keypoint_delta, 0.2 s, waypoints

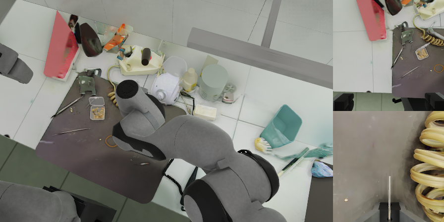R -119 1091 379, 0 100 -1, 28 1 96, 2. L -463 768 409, 1 100 4, 93 0 -36, 78. Camera 1105, 0 93 36, 100 0 0

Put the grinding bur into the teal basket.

R502467498500500505498500497 L500500500
